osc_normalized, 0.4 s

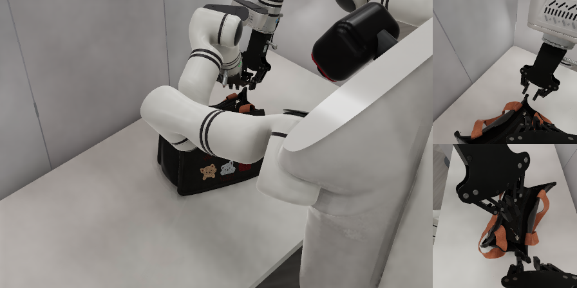R 454 -194 200, 0 32 -95, 100 -3 -1, 26. L 424 -110 253, 32 -49 -81, -83 -56 1, 9. Camera -309 700 1072, 51 -52 -68, -71 -70 0

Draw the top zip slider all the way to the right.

[0.004, -0.047, 0.152, 0.000, 0.000, 0.000, 0.15, 0.000, 0.000, 0.000, 0.000, 0.000, 0.000, 0.71]
